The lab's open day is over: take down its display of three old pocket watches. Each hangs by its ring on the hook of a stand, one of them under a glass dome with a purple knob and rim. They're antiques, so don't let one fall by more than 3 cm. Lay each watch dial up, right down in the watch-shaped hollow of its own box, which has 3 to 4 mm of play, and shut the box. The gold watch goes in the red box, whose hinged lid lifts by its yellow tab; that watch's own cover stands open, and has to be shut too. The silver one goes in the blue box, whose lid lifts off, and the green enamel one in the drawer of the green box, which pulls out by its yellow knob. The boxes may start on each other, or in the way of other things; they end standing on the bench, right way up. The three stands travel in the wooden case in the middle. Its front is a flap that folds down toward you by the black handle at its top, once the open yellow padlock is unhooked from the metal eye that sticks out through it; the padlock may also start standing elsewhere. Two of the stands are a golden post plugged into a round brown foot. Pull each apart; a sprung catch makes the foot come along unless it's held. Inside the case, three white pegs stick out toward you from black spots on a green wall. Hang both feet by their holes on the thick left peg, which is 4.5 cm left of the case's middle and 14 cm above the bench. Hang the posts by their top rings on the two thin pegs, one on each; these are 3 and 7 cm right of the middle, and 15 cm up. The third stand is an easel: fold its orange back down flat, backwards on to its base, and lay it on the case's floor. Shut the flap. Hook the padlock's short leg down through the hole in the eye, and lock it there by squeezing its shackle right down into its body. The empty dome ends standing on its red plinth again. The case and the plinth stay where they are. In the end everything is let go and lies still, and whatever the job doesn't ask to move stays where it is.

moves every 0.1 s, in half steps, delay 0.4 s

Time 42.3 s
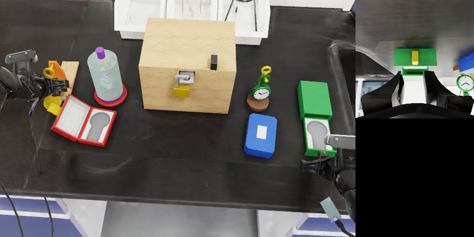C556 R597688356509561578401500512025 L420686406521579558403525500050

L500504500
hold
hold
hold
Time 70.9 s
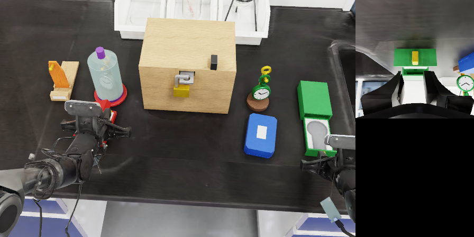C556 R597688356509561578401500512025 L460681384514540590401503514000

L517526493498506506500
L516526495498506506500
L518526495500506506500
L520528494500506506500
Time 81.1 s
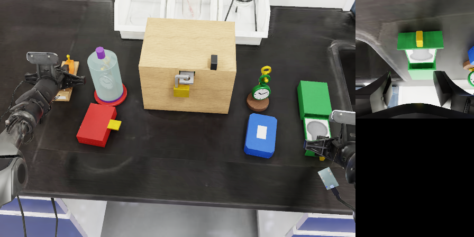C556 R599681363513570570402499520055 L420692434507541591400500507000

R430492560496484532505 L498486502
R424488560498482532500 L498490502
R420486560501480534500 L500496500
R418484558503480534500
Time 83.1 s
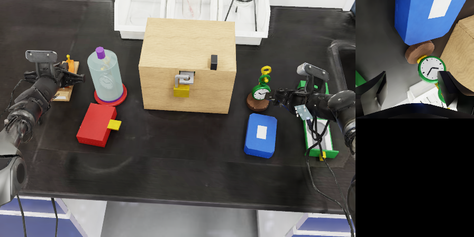C556 R573686397464567564412452502068 L420690434507540591400501507000

R467460490503490510500
R471464492503492508500
R482468497504494506500
R488474499
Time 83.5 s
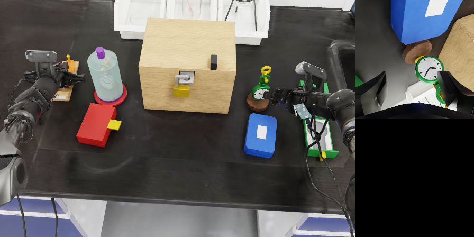C556 R571686397462567564413450501068 L420690434507540591400501507000

R496486498
R500496500
hold
hold
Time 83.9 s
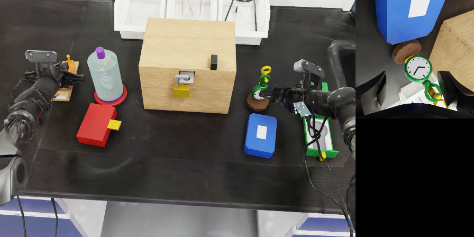C556 R568683397458565563415447498068 L420690434507540591400501507000

hold
hold
R495516512
R490526525
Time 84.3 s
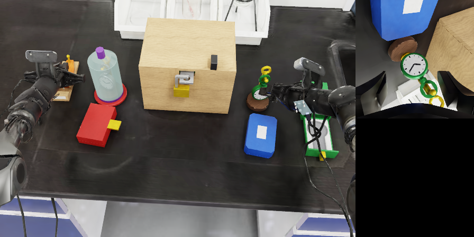C556 R567681397457564564415447496068 L420690434507540591400501507000

R490528523
R486534521
R485534517
R487530519
R491528515
R493524513
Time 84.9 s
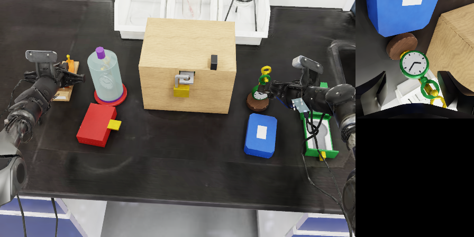C556 R567683400457563565416446496068 L420690434507540591400501507000

R495520508
R495518508
R495518508
R493520511
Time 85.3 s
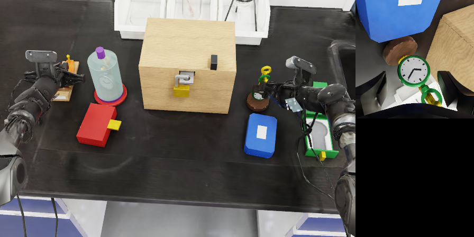C556 R564686403456563564416446496068 L420690434507540591400501507000

R495518508
R496514504
R500510500
R502508500
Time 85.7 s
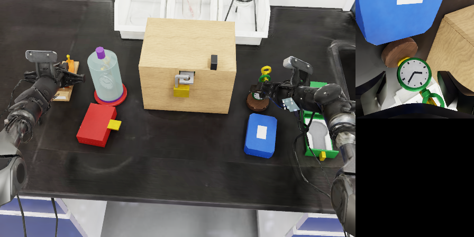C556 R563687404456563564416446496068 L420690434507540591400501507000

R502508500
R502508500
R502506502
R502506502498502498492
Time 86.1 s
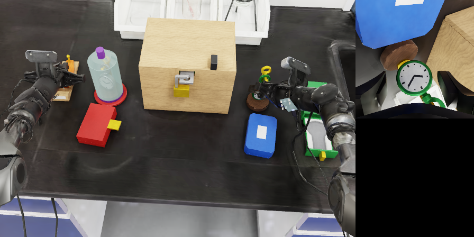C556 R563689405456563564416446496068 L420690434507540591400501507000

R500504502498502498492
R500500500500500498485
R500498500500500500485
R500498502502500500485
R502498502502500500485
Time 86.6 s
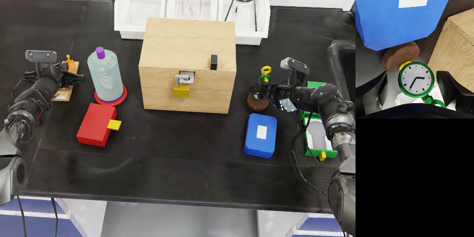C556 R563690405457565563415447497061 L420690434507540591400501507000

R502498502502500500492
R502498502500500500492
R500498500500500500492
R502498500
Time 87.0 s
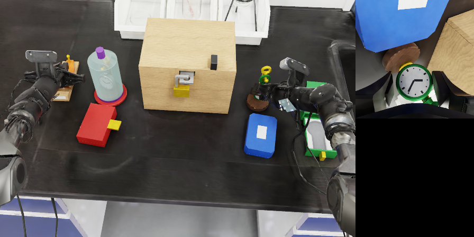C556 R563690405457565563415447497051 L420690434507540591400501507000

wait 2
R502492498
R500488496
R502484496
R502480494
R502480494
R504482496
R504484498
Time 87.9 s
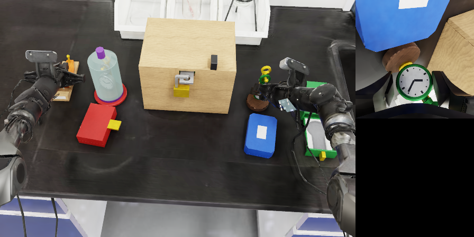C556 R563690405457565563415447497051 L420690434507540591400501507000

R504486498
R504486498
R504486498
R504486498
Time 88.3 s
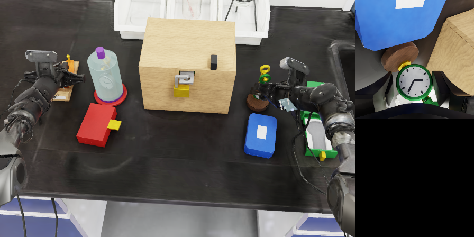C556 R562689404457565563415447497051 L420690434507540591400501507000

R504492500
hold
hold
hold
hold
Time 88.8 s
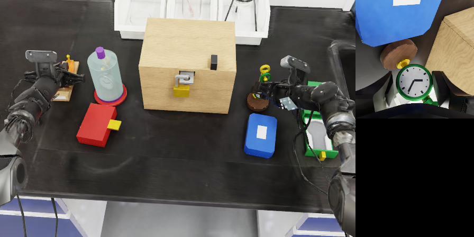C556 R563687404457565563415447497051 L420690434507540591400501507000

R498502498
R496502496
R497504488
R499500484
R499496492
R502494494
R504494494
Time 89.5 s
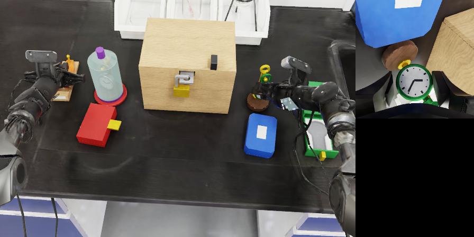C556 R563688403457566562415447498051 L420690434507540591400501507000

R503496492
R503498492
R503498490
R501498490
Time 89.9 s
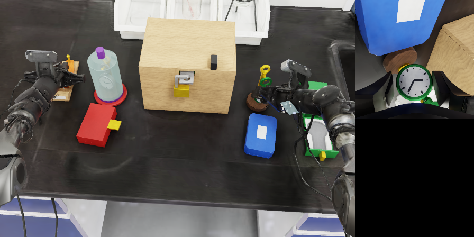C556 R562688400457566561415447497051 L420690434507540591400501507000

R502498496
hold
hold
hold
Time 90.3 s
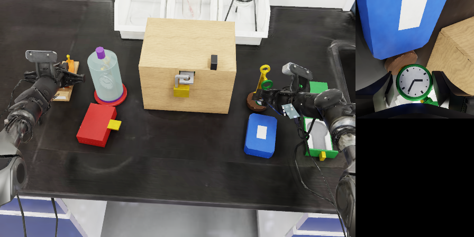C556 R563688398457566562415447497051 L420690434507540591400501507000

hold
R503494486504496494490
R504486470503488486490
R508480467506480473490
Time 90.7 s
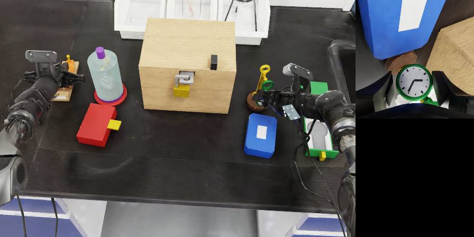C556 R563687397457565562415447497051 L420690434507540591400501507000

R508476475509474465490
R512484477507468457490
R514492477505466456490
R516496477503466456490
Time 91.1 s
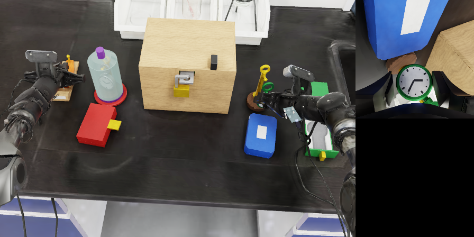C556 R563686395458566562413451494051 L420690434507540591400501507000

R518490479505466456490
R523486482504468454490
R527488484504468454490
R529494486504470452490
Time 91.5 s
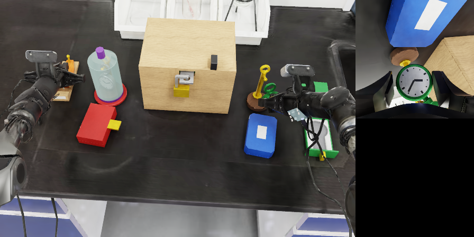C556 R566682391463572558407472475051 L420690434507540591400501507000

R529498486502470452490
R529504488502470452490
R529506488502470452490
R531508490502470452490
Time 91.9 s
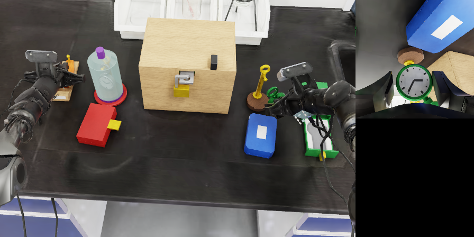C556 R571680388470578555409494459051 L420690434507540591400501507000

R533510489500470450490
R533516489498468450490
R533522489496468450490
R533522489496468450490
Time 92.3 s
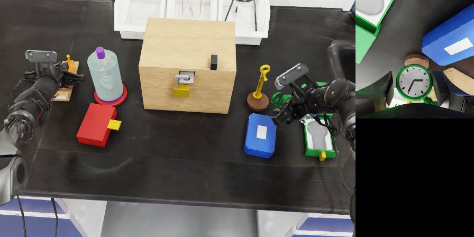C556 R576679386480583552418515444051 L420690434507540591400501507000

R535522491496468450490
R536520493496468450490
R536518495496466450490
R534518497496466450490
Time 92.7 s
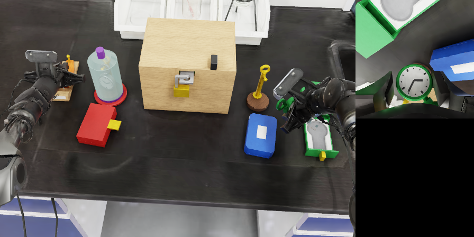C556 R580680384490587549434531432051 L420690434507540591400501507000

R534516497496464450490
R534514501496464450490
R534512503498464450490
R537512505496464448490
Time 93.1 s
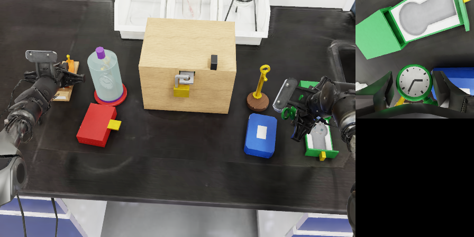C556 R585682382500589546455541421051 L420690434507540591400501507000

R535512505496462448490
R535510507496462448490
R535512507494462448490
R535510509494460448490
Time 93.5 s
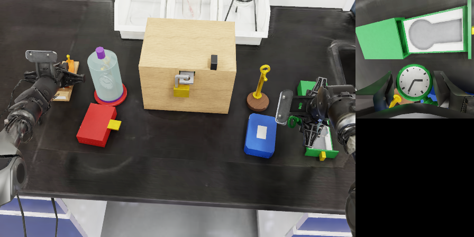C556 R588683380509589544476545414051 L420690434507540591400501507000

R533510510494460448490
R531512510492458448490
R529512510490458449490
R527512512490458449490
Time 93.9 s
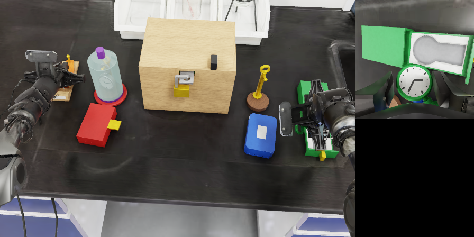C556 R593684380521587544505544410051 L420690434507540591400501507000

R525514512490456449490
R523520512488456449490
R521522510488456451490
R517518511491466461490
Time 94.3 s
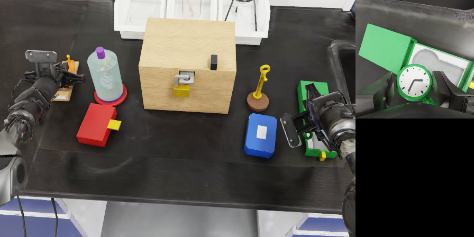C556 R597685380528585545527538412051 L420690434507540591400501507000

R513522511489464461490
R513524511487460459490
R511524509487466465490
R509526509485464463490
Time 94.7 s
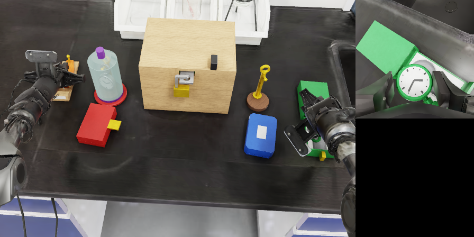C556 R600686380535580548552526418051 L420690434507540591400501507000

R509530507485462459490
R507528508487468463490
R504526506490476473490
R502520506492484481490
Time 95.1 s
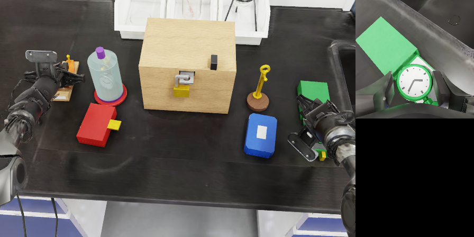C556 R601687381537578550565517426051 L420690434507540591400501507000

R502518506493488483490
R504518506493488485490
R504518504493488485490
R504514504495490484490
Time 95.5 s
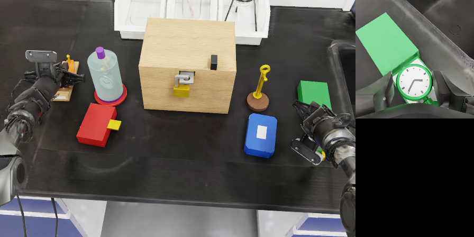C556 R601688381539576552573509432051 L420690434507540591400501507000

R504506504497492488490
R504502504499496492490
hold
hold
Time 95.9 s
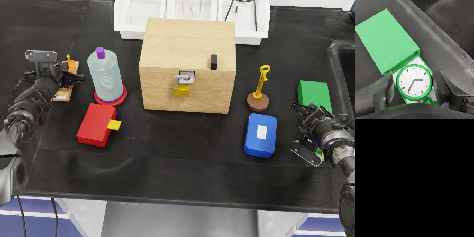C556 R601690381540576551575505434051 L420690434507540591400501507000

hold
hold
hold
R502504498
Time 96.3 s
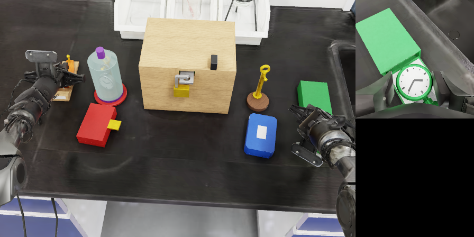C556 R602691382541575552577502436051 L420690434507540591400501507000

R502508498
R502510500
R500512500
R500516500
R500516500
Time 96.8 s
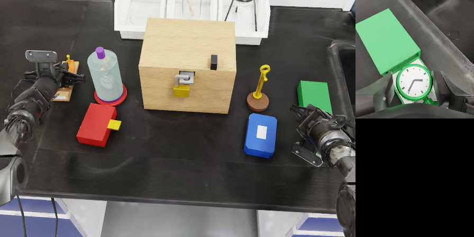C556 R602691382541575552577502436051 L420690434507540591400501507000

R500516500
R500516500
R500516500
R500514500
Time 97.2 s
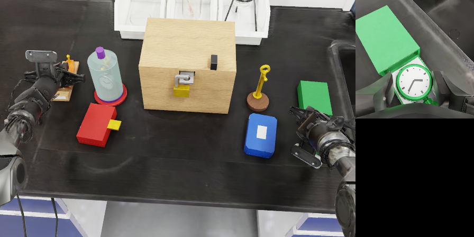C556 R602693382541575552577502436051 L420690434507540591400501507000

R500510500
R502504500
hold
R502504498
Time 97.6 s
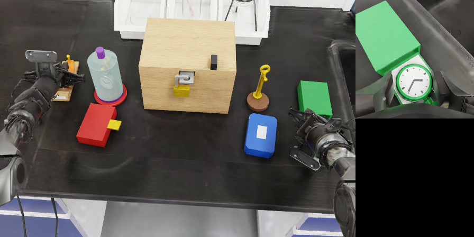C556 R602695382541575552577503436051 L420690434507540591400501507000

R502504498
R502504498
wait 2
R502502498498500500514
R502502498498500500514
R502502498498500500510
hold
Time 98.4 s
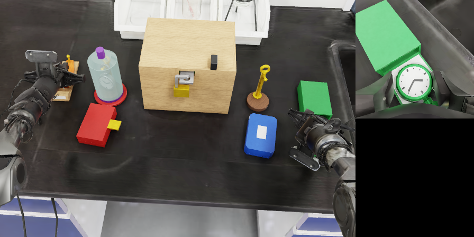C556 R602696382541574553577503436051 L420690434507540591400501507000

hold
hold
R498476496
R495450492
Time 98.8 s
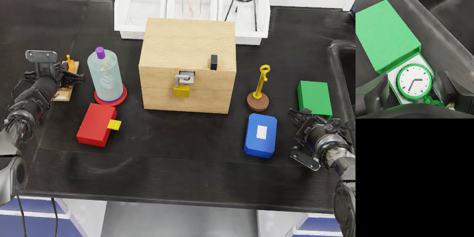C556 R602696382541574553577502437063 L420690434507540591400501507000

R498434468502498506492
R502420446507498512492
R504432425511496517485
R506452419514496521485
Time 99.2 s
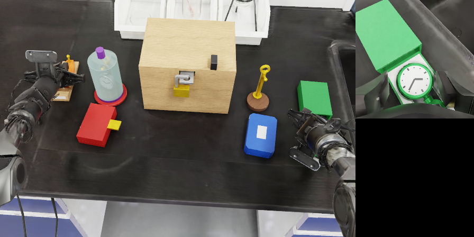C556 R601695382540576552578502437063 L420690434507540591400501507000

R501470434514496519485
R493480434514496521485
R487484431516496523485
R485488433516496525485
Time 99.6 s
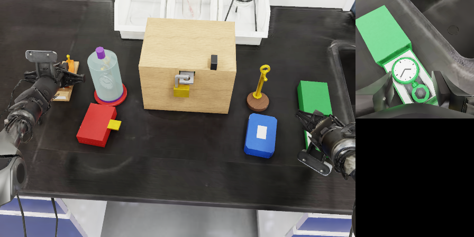C556 R602685372536577553578507438048 L420690434507540591400501507000

R479504433518494531485
R475518436519492533486
R474522454516494529490
R476534480516494529492
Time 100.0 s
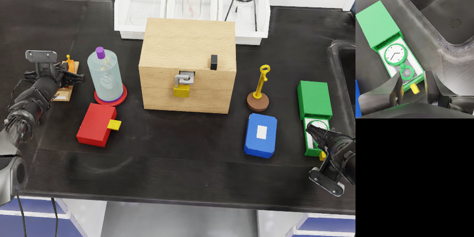C556 R602682358526576559578520440023 L420690434507540591400501507000

R480540500516494529495
R485542507516496531500
R487540509512498527500
R487536509510500525500
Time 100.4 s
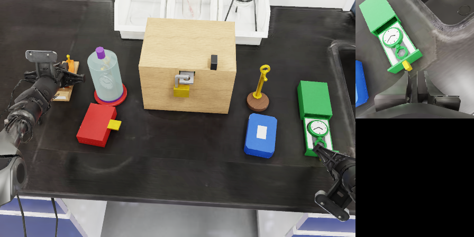C556 R599684348514575564577533445001 L420690434507540591400501507000

R487532509510500523500
R487530509510500523500
R487528509510500523500
R487524509510502523500
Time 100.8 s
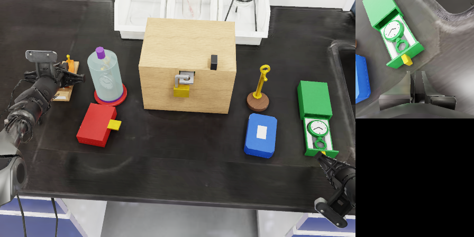C556 R599690348505572569574543449000 L420690434507540591400501507000

R489522509512502523500
R489522509512502521500
R489516509510502519500
R490510507507502515500
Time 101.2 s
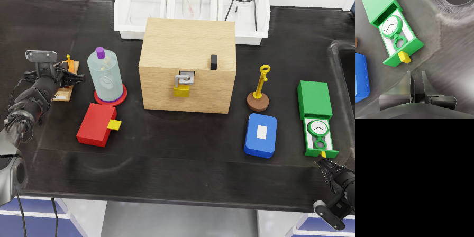C556 R598693348500571571572549451000 L420690434507540591400501507000

R490504507507504513500
R490502507507504512500
R490502507507504512500
R491502509507504512500
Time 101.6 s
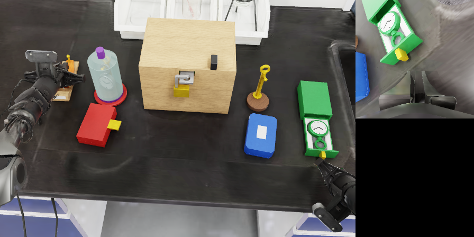C556 R598696348496569572570553452000 L420690434507540591400501507000

R493500509505504510500
R496500506505502508500
hold
hold
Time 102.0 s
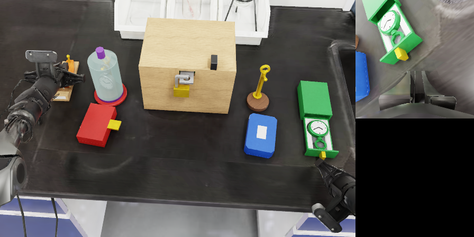C556 R597696349495568573569555453000 L420690434507540591400501507000

hold
hold
hold
hold
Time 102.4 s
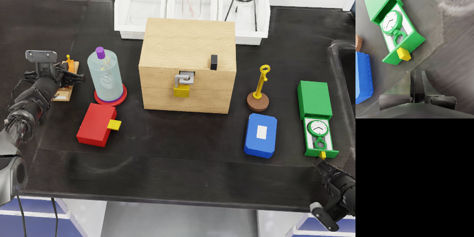C556 R597696350493567574567558454000 L420690434507540591400501507000

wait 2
R501498516
R502498532
R506496556
R506494572
R504494578
